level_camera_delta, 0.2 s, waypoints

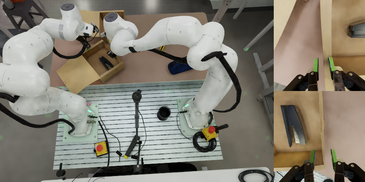R -128 984 622, 0 100 -1, 77 1 64, 34. L -346 979 685, -1 100 0, 64 0 -77, 21. Camera 1081, 0 94 35, 100 0 0

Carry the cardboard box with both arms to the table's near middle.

R500508501501500500499 L501510500501500499499
